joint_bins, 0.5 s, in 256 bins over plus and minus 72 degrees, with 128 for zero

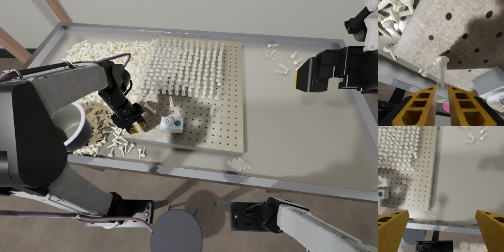R joints -13 76 99 -83 -6 -11, 275 -279 367, 50 -1 -86, -2 -100 0, 94. L joints 1 106 71 -67 10 -35, 283 204 102, -18 -17 -97, 60 -80 3, 13. Camera 54 2 608, 43 2 -90, 2 -100 -1

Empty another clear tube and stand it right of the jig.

128 128 128 128 128 128 255 123 113 109 148 117 132 20
